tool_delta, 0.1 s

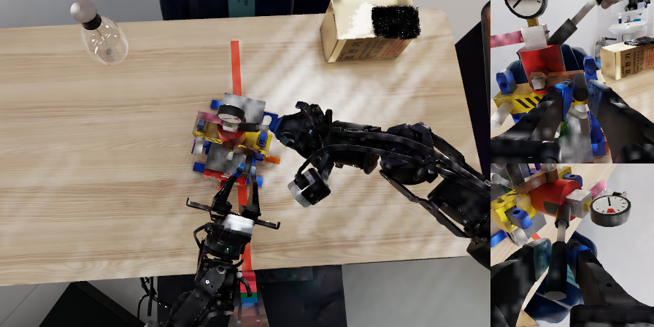R 53 513 169, -74 57 36, -50 -82 27, 14. L 8 585 123, 27 -19 94, 95 19 -24, 12. Camera 750, 1 98 22, 100 -1 0

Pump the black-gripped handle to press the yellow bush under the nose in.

R502499499500500500486 L496499497501497499488
